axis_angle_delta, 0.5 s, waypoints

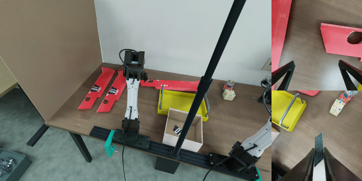R 287 -369 225, 42 27 -87, 53 -85 -1, 16. L 461 335 66, 28 7 -96, 32 -95 3, 93. Camera -355 126 725, 72 20 -67, 27 -96 0

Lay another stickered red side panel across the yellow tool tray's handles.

right position: 0.0 0.0 0.0; rotation: 0.40 -0.90 0.17 0.1; gripper: 0.0
left position: -16.8 9.0 3.4; rotation: 0.02 0.08 1.00 36.3; gripper: 9.4
